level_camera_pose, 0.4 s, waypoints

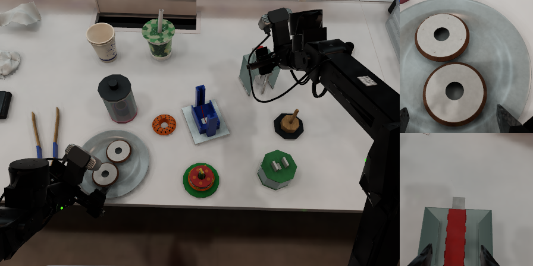R 182 609 542, -25 72 65, 93 0 36, 40. L -231 700 245, 39 71 58, 83 0 -56, 74. Camera 737, 2 88 47, 100 -2 0
R545652385475572565593500536040 L442675311539571558583500444074

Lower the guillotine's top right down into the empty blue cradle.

R544654388475572565593501536040 L442675311540571558582500443074
